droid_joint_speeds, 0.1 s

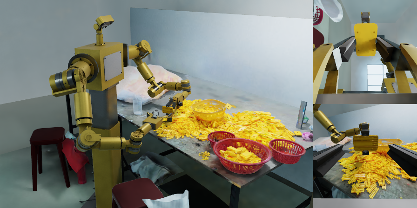R joints -76 53 55 -87 137 45 -102, 394 -26 182, 8 100 -1, 100 -8 -1, 90. L joints 56 79 -72 -69 -103 67 -10, 398 26 182, -8 -100 -2, -1 -1 100, 46. Camera 940 -1675 873, -32 88 -34, 94 34 0

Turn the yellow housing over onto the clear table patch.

[0.00, 0.03, 0.00, 0.01, -0.01, -0.01, -0.01, 0.01, 0.03, 0.01, -0.02, -0.02, -0.01, -0.05, -0.07, 0.56]
